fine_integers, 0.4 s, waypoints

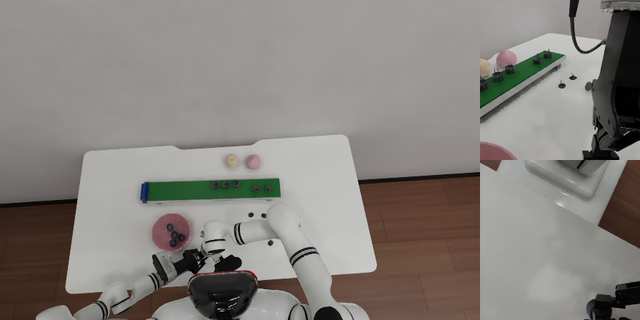R 227 86 72, 2 19 -98, -47 87 16, 1. L 223 98 60, 41 -75 -53, -88 -48 0, 23. Camera 65 -43 1296, 40 -2 -92, -8 -100 -1
22729,8577,7245,-7388,29732,2776,79,22261,9848,5977,20452,-12178,11408,2307

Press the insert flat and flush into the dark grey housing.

22728,8600,7545,-7332,29798,2760,892,22249,9849,5972,20424,-12174,11423,1743
